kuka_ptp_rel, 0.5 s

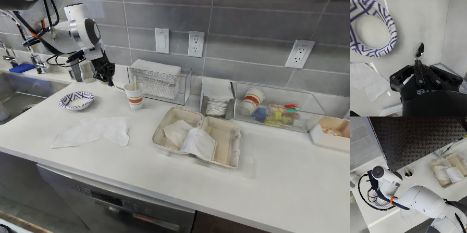R joints 0 31 18 -99 -25 135 131, 679 171 252, 16 -9 -98, 97 -17 18, 8. Camera 26 -362 667, 75 21 -62, 29 -96 3

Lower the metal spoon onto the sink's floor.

PTP_REL {A1 0.09, A2 0.06, A3 0.07, A4 0.30, A5 -0.12, A6 -0.66, A7 0.23}
GRIP(0.0)
